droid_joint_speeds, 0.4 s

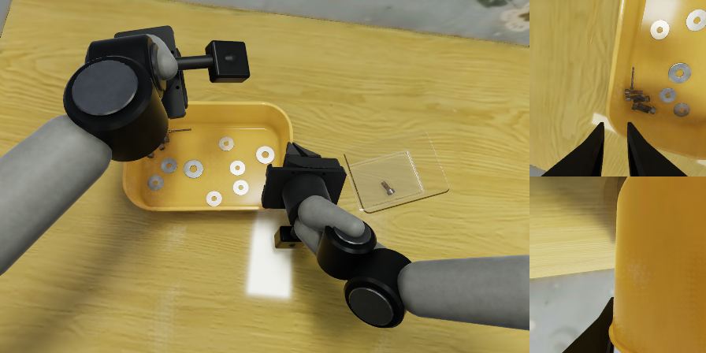R joints -65 20 -111 -90 -76 39 -48, 480 -17 65, 82 6 -57, 3 99 13, 3. L joints -44 39 -48 -102 -26 50 -71, 537 153 135, 21 -4 -98, -97 -12 -21, 18. Camera 269 68 656, 28 -7 -96, -5 -100 6

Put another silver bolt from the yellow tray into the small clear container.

[0.00, 0.00, 0.00, 0.00, 0.00, 0.00, 0.00, 1.00, 0.09, -0.05, -0.01, 0.07, -0.03, -0.04, 0.11, 0.89]
